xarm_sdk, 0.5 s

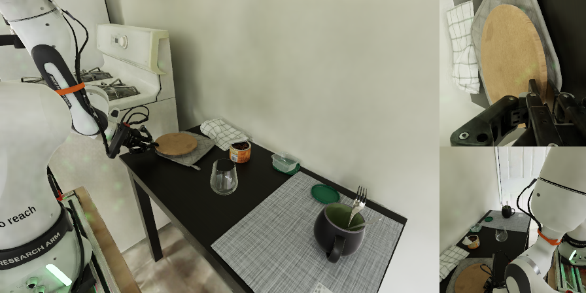R 393 319 38, 80 -21 -57, -55 15 -82, 14. Camera 94 -430 518, 56 63 -53, 75 -66 1
arm.set_servo_cartesian([393.4, 318.9, 37.6, -124.7, 0.3, -104.7])
arm.set_gripper_position(140)

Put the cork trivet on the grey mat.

arm.set_servo_cartesian([386.7, 312.0, 87.0, -124.9, -0.3, -105.3])
arm.set_gripper_position(0)
